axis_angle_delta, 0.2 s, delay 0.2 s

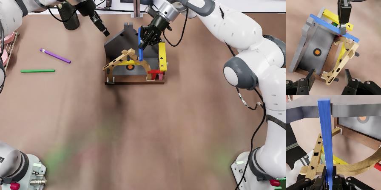R 528 -16 243, -52 61 -60, 0 -70 -71, 12. L 549 149 331, -20 -48 -85, -87 -32 38, 60. Camera -188 0 1147, 45 -2 -89, -1 -100 1

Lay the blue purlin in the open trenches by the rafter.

right position: -0.2 0.6 -0.8; rotation: -0.90 -0.43 -0.03 1.0; gripper: 0.0
left position: 0.0 0.0 0.0; gripper: 6.0
